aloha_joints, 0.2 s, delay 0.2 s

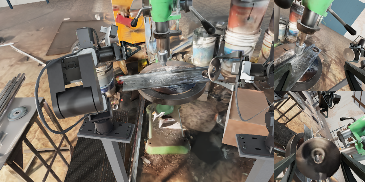R joints 5 43 9 17 -69 -76, 178 -110 696, 27 96 -11, 51 -5 86, 82. L joints 23 43 24 -8 74 -1, 234 206 748, 60 -79 -13, -68 -59 44, 98. Camera -413 4 1065, 75 24 -61, 22 -97 -11
[0.404, 0.753, 0.427, -0.142, 1.293, -0.010, 1.00, 0.087, 0.745, 0.155, 0.293, -1.199, -1.320, 0.84]

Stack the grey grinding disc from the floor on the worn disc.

[0.137, 0.729, 0.397, 0.151, 1.361, -0.173, 1.00, 0.269, 0.686, 0.182, 0.560, -1.256, -1.252, 0.68]
